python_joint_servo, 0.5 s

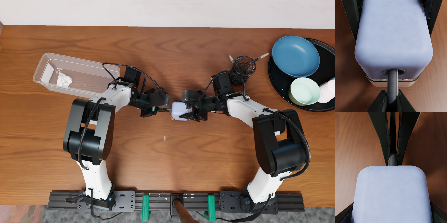R joints 17 111 58 -13 -52 -59, 332 -19 59, 3 82 -57, 100 -5 -2, 57. L joints -12 117 66 -31 52 76, 336 48 48, -6 -78 -62, -100 6 2, 8. Camera 32 43 895, 33 0 -94, 1 -100 1
right.servo_j([0.294, 1.933, 1.008, -0.232, -0.900, -1.035])
right.gripper.move(0.057)
left.servo_j([-0.211, 2.042, 1.159, -0.543, 0.902, 1.326])
left.gripper.move(0.008)

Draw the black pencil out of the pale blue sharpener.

right.servo_j([0.297, 1.936, 1.014, -0.237, -0.902, -1.039])
right.gripper.move(0.016)
left.servo_j([-0.119, 2.054, 1.189, -0.678, 0.911, 1.476])
left.gripper.move(0.000)
